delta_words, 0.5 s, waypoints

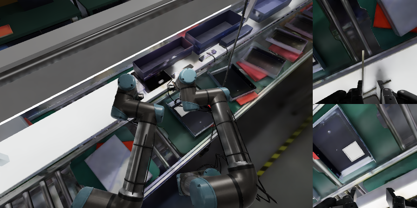R 137 850 621, -2 91 42, -100 0 -4, 55. L -142 845 527, -6 96 28, -98 0 -19, 28. Camera 1269, 0 86 52, 100 0 0

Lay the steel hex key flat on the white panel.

R left 1 up 2 tipaway 0 close 1 L right 9 down 2 away 15 tipnear 1 cw 1 open 1
